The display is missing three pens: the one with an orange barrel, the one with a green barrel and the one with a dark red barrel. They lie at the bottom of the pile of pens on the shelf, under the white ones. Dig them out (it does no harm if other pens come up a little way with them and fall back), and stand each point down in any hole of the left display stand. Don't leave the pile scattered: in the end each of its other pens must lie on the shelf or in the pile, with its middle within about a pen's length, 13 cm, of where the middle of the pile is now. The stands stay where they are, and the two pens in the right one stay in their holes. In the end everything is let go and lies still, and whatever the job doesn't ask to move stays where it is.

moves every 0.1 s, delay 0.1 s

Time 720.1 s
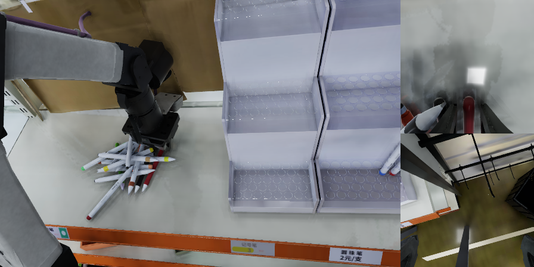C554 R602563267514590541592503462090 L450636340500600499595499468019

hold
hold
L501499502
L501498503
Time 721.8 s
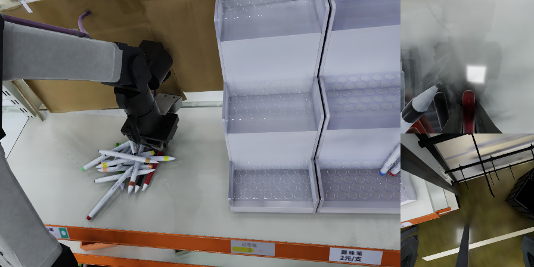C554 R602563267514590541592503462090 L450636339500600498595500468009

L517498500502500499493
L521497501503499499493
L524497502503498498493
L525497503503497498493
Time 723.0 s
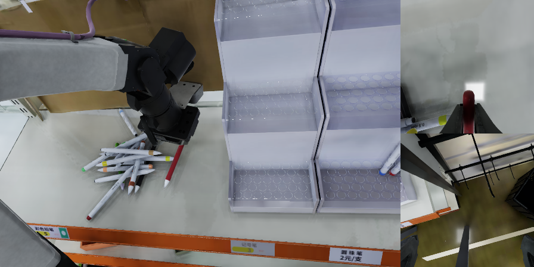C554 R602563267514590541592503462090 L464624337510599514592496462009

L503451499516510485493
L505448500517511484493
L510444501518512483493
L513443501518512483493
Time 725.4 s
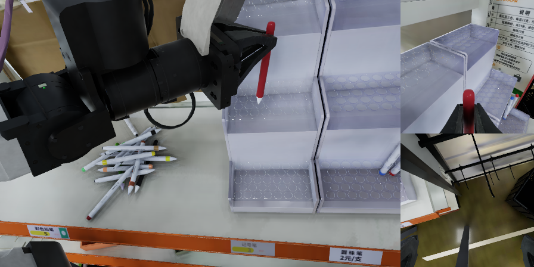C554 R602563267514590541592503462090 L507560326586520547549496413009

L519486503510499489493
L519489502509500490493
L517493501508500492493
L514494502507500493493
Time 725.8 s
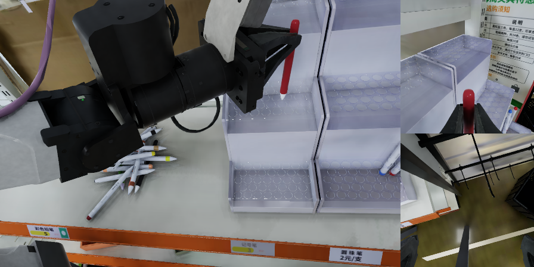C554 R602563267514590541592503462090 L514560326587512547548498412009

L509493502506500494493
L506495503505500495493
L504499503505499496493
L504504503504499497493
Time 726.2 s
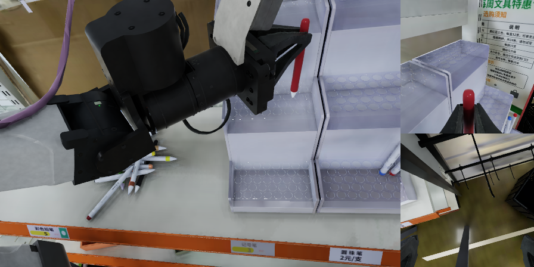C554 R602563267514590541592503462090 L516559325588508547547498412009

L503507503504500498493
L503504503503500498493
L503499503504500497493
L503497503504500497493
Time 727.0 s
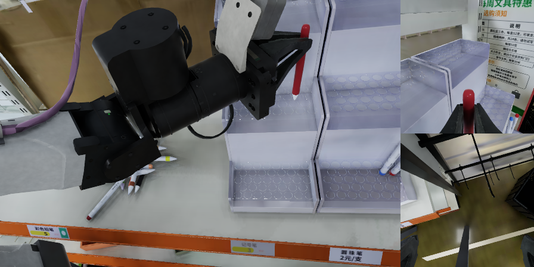C554 R602563267514590541592503462090 L516561326588505547547499412009

L501499501
L500498501
L500498501
hold
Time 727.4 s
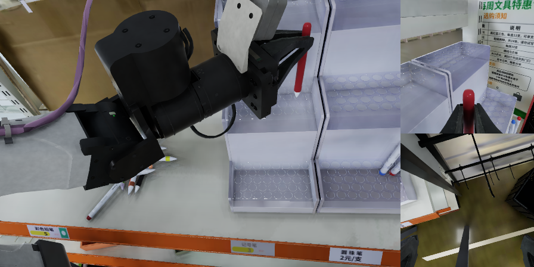C554 R602563267514590541592503462090 L517561326588503547547500412009

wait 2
L500504501
L500507502
L499510503
L499511503
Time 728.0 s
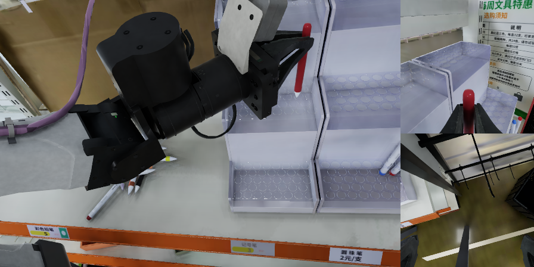C554 R602563267514590541592503462090 L517562326588503548548500412009

L499510502
L499508502
L499509502
L499509501
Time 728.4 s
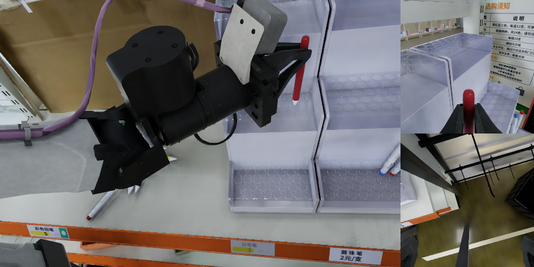C554 R602563267514590541592503462090 L517567327588505548548500412009

L499512501
L499513501
L499514501
L499512501
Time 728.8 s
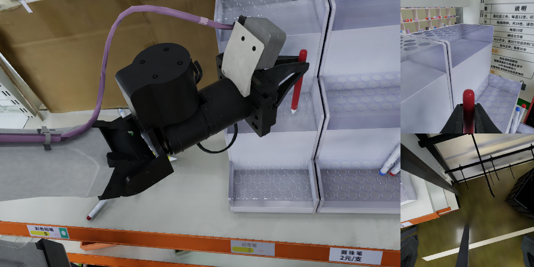C554 R602563267514590541592503462090 L517572326588505548548500412009

L499508501
L500504501
L500502501
L499503501
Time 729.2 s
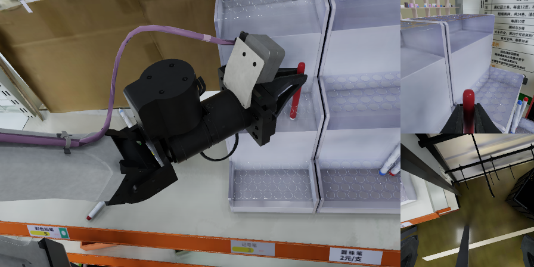C554 R602563267514590541592503462090 L517577326588505548548500412009

L499505501
L500507501
L500507502
L500505502
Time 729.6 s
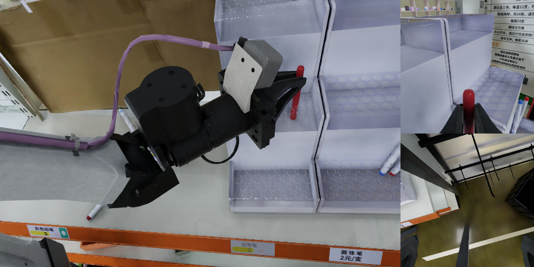C554 R602563267514590541592503462090 L516578326588503548548500412009

L500504502
L500503502
L500503502
L500503502
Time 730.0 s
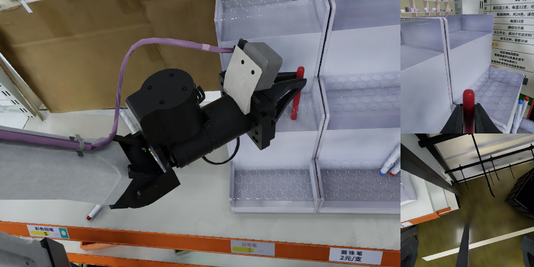C554 R602563267514590541592503462090 L517578326588502548548501412009

L500503502
L500503502
L500503501
L500502501
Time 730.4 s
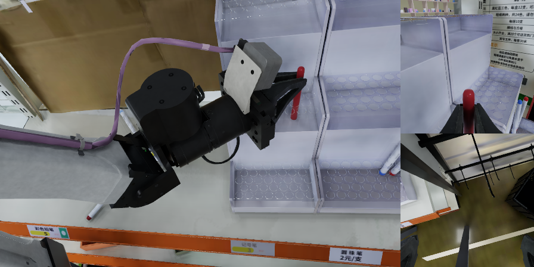C554 R602563267514590541592503462090 L517579326588502547547500412009

L500503501
L500502501
L500502501
L500502501
L500502501
L500502501
L500502500
L500502500499500501521
L500502500499500501521
L500502500499500501516
L501493499
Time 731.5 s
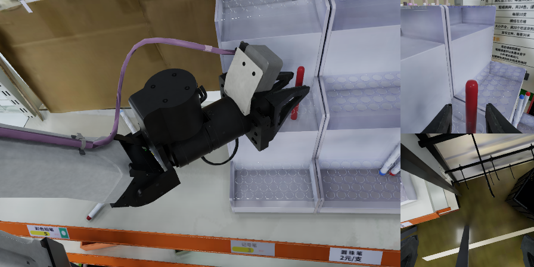C554 R602563267514590541592503462090 L516581327588506547547500412028

L501489498502501497500
L501488498503501496500
L493486494501501499500
L485485490500501502500
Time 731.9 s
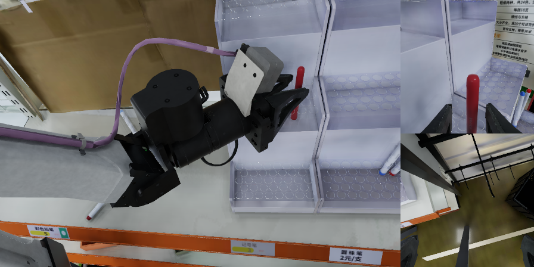C554 R602563267514590541592503462090 L516582327588508547548500412028

L473483485496500507500
L463490483492498511500
L459506488485494515500
L459522495479490517500
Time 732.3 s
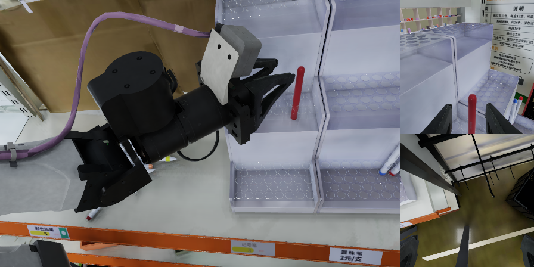C554 R602563267514590541592503462090 L509570323587507549549500413028

L462531501475487518500
L462528505473485517500
L461520506474484514500
L459516505475483513500
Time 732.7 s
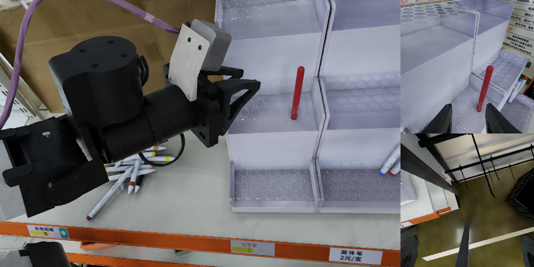C554 R602563267514590541592503462090 L498572324579528555559491420028

L458518504475483512500
L458519503474482512500
L456520503474482512500
L455519502475483511500
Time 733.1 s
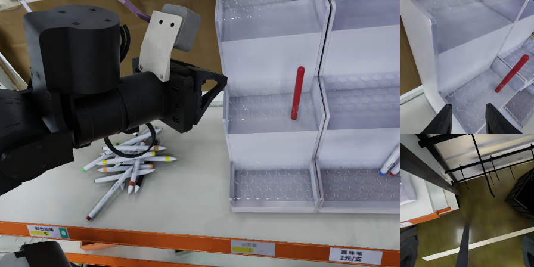C554 R602563267514590541592503462090 L486573327565547559573481434028

L453522503475483511500
L453526502475483511500
L455530502475485511500
L456531501476486509500
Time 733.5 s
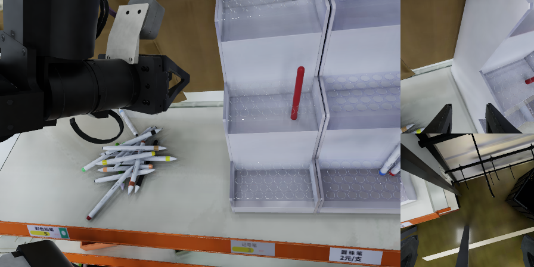C554 R602563267514590541592503462090 L474575331550562560585477452028

L467526498481491507500
L469525498482492505500
L470524500483493505500
L468524503484492505500
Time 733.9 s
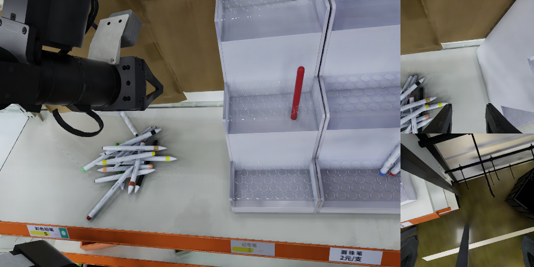C554 R602563267514590541592503462090 L460583334534578553593477472028

L468526503484493505500
L468526503484494505500
L469524504485494505500
L469524504485494505500
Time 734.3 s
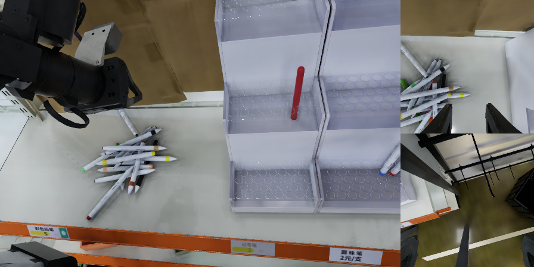C554 R602563267514590541592503462090 L448591338524587544597479488028

L468524504485494504500
L469523504485494504500
L468523504485494504491
L469523504485494505491
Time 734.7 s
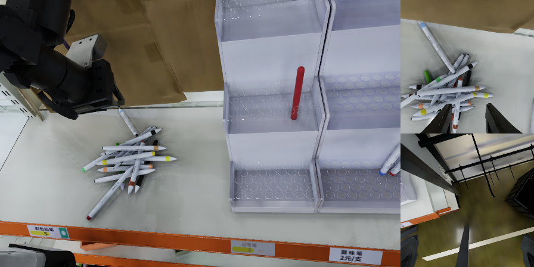C554 R602563267514590541592503462090 L437598342515593534599483502026

L469523503485493505495
L469527502484492506500
L472527500484492506500
L475526499485493506500
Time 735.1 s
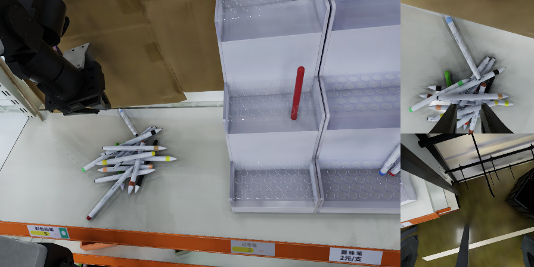C554 R602563267514590541592503462090 L427605346509597523598488513020

L483524496487494505500
L490522493489495504500
L495520491490495503500
L496517491491495503500
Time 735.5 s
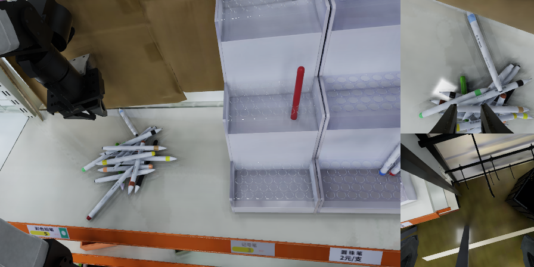C554 R602563267514590541592503462090 L422612348504599513598494520020

L497515492492495502500
L498513493493496502500
L499512493494496502500
L499512494494496502500
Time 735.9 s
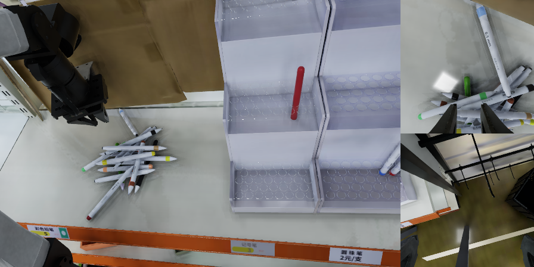C554 R602563267514590541592503462090 L421616347502600508597497523020

L499512494494496502500
L499510493495497502500
L500507493496498501500
L500504493496499501500
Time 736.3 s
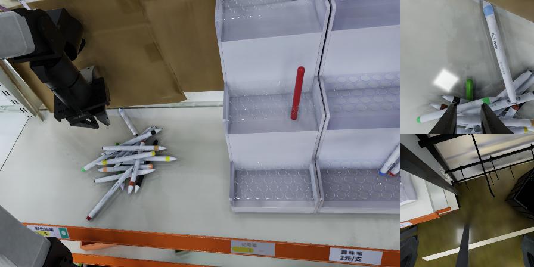C554 R602563267514590541592503462090 L421619347500600506596498526020

L500504492496499501500
L500504492496499501500
L500504492496499501500
L501504492496499501500
L501504492496500500500
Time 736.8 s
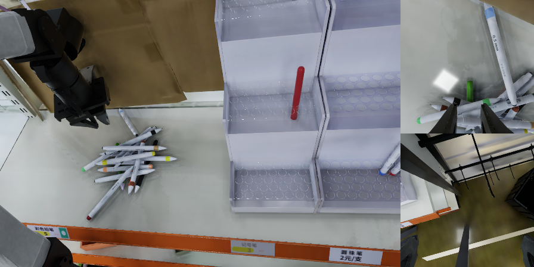C554 R602563267514590541592503462090 L421619347500600507596499527020

L501503493496500500500
L500502494
L500501496
hold
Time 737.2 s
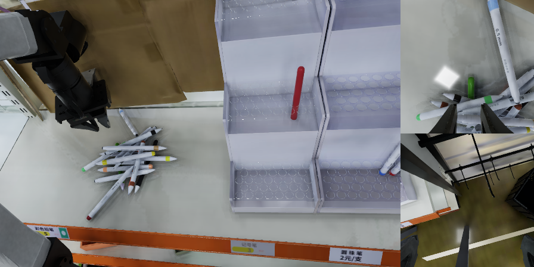C554 R602563267514590541592503462090 L421620346499600503596500527020

hold
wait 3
L501504501
L501507501
L502514501
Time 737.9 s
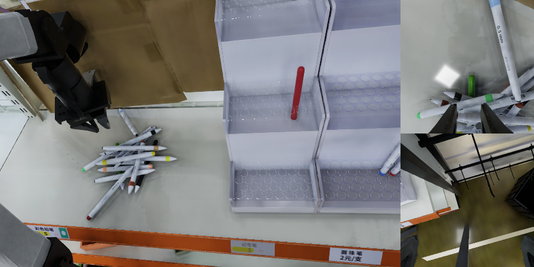C554 R602563267514590541592503462090 L421620345499600503596500527020

L502520501
L502523501
L501523503
L501521505503500500500
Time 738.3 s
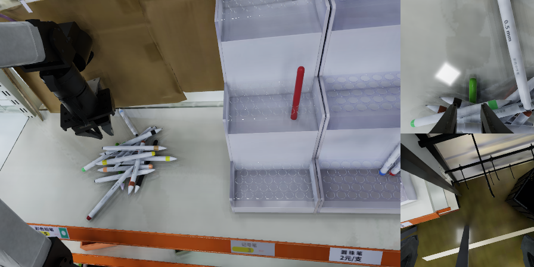C554 R602563267514590541592503462090 L421625344499600500596501527020

L501521506504500500500
L501519507504500500500
L501517506503500500500
L501514507503500500500
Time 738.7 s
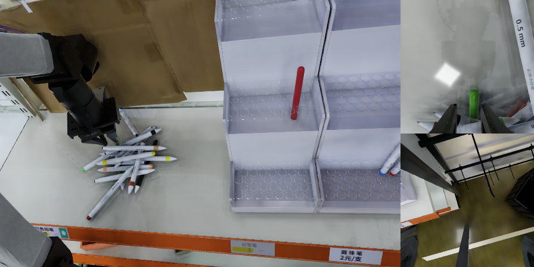C554 R602563267514590541592503462090 L421631344499600501596501527020

L501513505503500500500
L501510504
L501506503
L501504504
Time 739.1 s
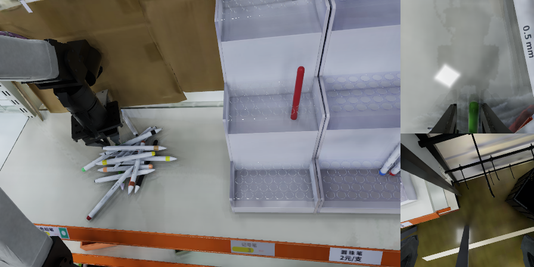C554 R602563267514590541592503462090 L421635345499600501596500527020

L501503501501500500500
L501503499499500499500
L502503496497500499500
L503503494496500498500
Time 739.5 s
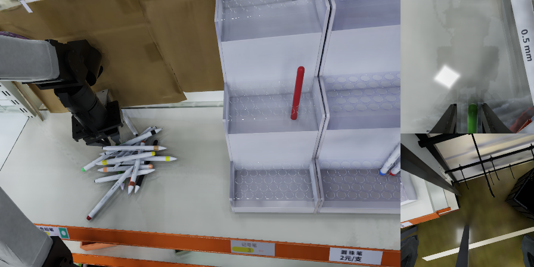C554 R602563267514590541592503462090 L421635345499600502596500527020

L504502493497500498500
L504502493
L503501495
L503501495
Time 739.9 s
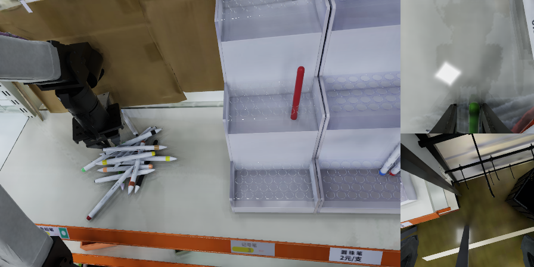C554 R602563267514590541592503462090 L421636343499600499596501527020

L503500497
L503500497
L503500497
L503500497
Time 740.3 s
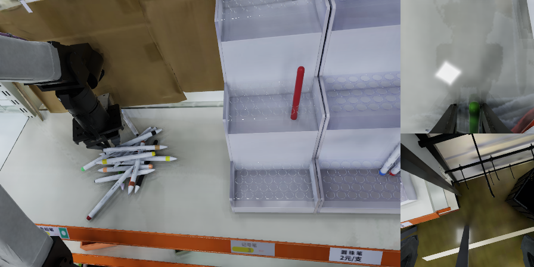C554 R602563267514590541592503462090 L421636343499600499596501527020

L503500498
L502499499
L502498500
L502498500
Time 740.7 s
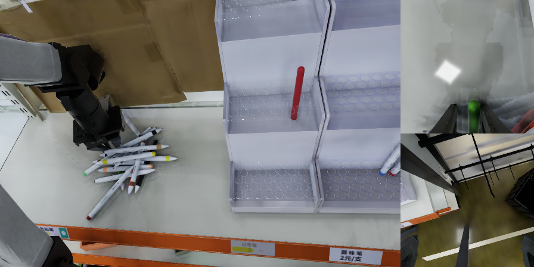C554 R602563267514590541592503462090 L422636342500600498596501527020

L501498501
L500498502
L500498502
L499498502
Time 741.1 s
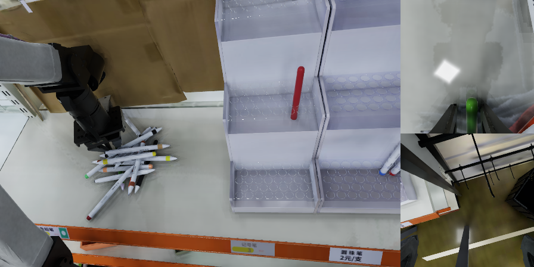C554 R602563267514590541592503462090 L422636342501600498596500527020

L499499502
hold
hold
hold
L499500501500500501481
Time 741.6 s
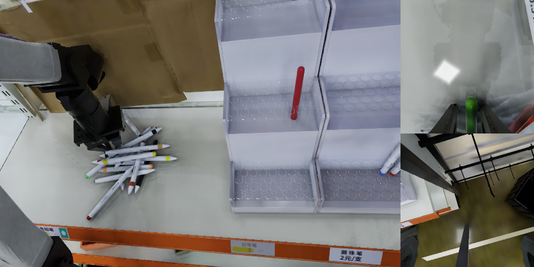C554 R602563267514590541592503462090 L422636342501600498596500527020

L499500501500500501481
L499500501500500501492
L499500501500500500492
L500500501500500500492
L499499505
L497497509502500501492
